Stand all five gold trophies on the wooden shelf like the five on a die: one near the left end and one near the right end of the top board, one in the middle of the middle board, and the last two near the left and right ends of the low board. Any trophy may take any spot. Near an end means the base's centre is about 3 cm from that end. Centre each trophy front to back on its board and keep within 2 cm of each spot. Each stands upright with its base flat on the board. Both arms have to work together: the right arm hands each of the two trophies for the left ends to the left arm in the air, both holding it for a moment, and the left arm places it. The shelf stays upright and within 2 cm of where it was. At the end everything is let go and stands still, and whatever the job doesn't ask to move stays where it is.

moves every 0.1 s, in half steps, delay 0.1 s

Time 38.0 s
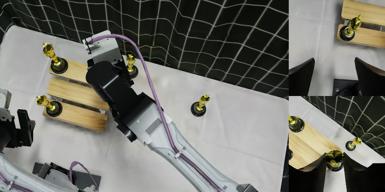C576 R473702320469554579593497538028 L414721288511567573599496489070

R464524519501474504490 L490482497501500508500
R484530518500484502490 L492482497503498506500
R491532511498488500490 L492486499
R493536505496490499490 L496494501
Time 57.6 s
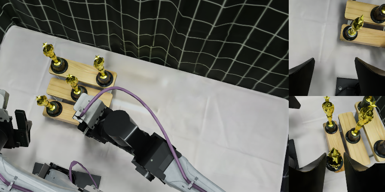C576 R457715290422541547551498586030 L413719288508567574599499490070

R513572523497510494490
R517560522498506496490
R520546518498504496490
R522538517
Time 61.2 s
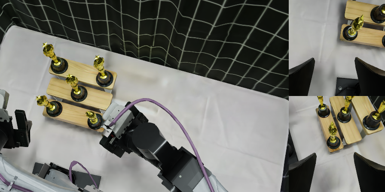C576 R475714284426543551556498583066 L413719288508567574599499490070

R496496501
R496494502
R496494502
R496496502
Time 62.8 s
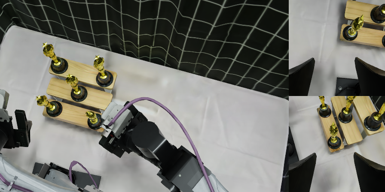C576 R474714284425544550555498583066 L413719288508567574599499490070

hold
hold
hold
hold
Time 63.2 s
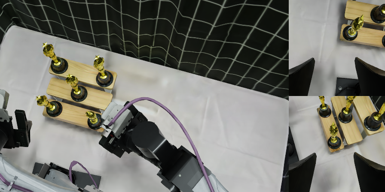C576 R474714284425544550555498583066 L413719288508567574599499490070

done
